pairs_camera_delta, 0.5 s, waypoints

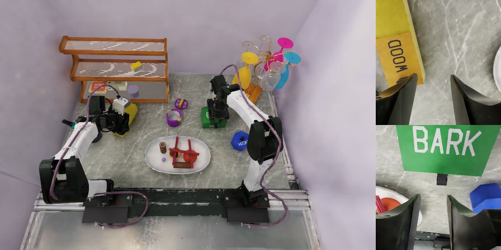R 136 -22 1016, -12 28 95, 99 -8 14, 36. L -301 3 970, 36 -9 93, 85 43 -28, 47. Camera 976, 5 -48 -87

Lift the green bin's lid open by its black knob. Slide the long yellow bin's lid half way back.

R: position x=+10 y=+10 z=-3 rotation rx=-2.8 ry=+3.7 rz=+1.3 grip=-1 | L: position x=-57 y=+1 z=-22 rotation rx=-3.4 ry=-11.9 rz=-8.1 grip=-10
